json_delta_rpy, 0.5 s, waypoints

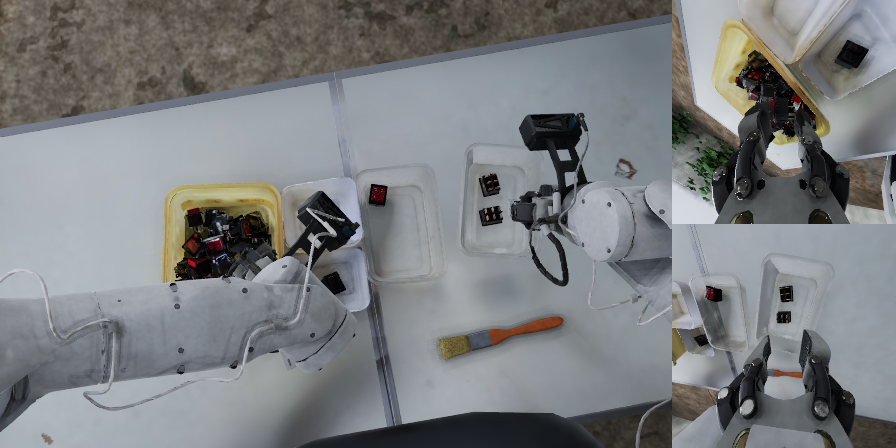R 400 -298 114, 36 16 -92, -5 -98 -20, 41. L 368 66 120, 34 16 -93, -75 -55 -37, 29. Camera 204 2 1078, 22 -4 -97, -18 -98 0

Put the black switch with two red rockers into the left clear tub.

{"right": {"position": {"x": 4.1, "y": -78.4, "z": 48.6}, "rotation": {"roll": -0.1, "pitch": -0.1, "yaw": 0.1}}, "left": {"position": {"x": 20.3, "y": -151.0, "z": 11.1}, "rotation": {"roll": -6.3, "pitch": 0.4, "yaw": -7.6}, "grip": 0.13}}
